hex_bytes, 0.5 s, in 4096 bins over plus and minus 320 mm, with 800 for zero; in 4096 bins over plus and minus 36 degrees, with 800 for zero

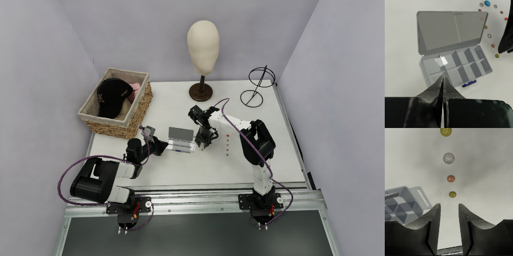R 53 907 455, 3 99 10, 92 2 -40, 25. L -137 886 454, 62 25 74, 77 -39 -51, 0. Camera 945, 0 85 53, 100 0 0

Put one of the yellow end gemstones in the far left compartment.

7F7803850800800800BF97AA7DC7F98687827CAFFF
